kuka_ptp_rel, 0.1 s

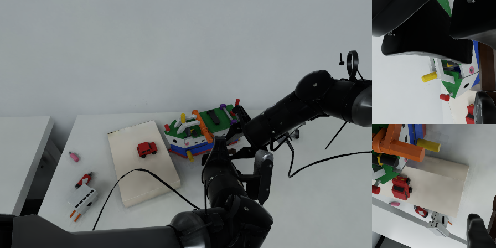R joints 18 108 -77 44 57 58, 351 -50 156, 4 64 -77, -89 -33 -32, 28. L joints -66 110 -70 72 57 -19, 324 -11 170, 86 5 -50, -50 8 -86, 8. Camera 37 36 585, 68 1 -73, -1 -100 -3

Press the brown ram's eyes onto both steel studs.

R: PTP_REL {A1 -0.05, A2 -0.03, A3 0.08, A4 0.02, A5 0.00, A6 -0.07}
R: GRIP(28.1)
L: GRIP(0.0)
